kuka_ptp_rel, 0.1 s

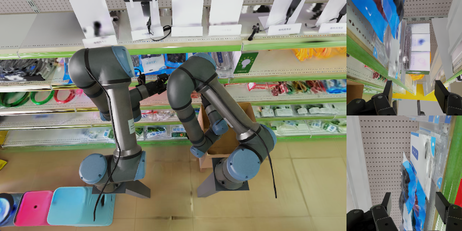R joints -45 -155 -145 114 58 92, 495 -194 92, 97 22 -9, -9 -2 -100, 60. L joints -85 -139 -130 71 30 -75, 518 -19 121, 55 -82 -15, 8 -13 99, 58. Camera -154 -33 953, 46 1 -89, -2 -100 -2

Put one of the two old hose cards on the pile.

R: PTP_REL {A1 0.47, A2 -0.32, A3 0.13, A4 0.54, A5 -0.51, A6 -0.18}
R: GRIP(60.2)
L: PTP_REL {A1 0.40, A2 0.12, A3 -0.05, A4 -0.57, A5 -0.68, A6 0.54}
L: GRIP(57.5)
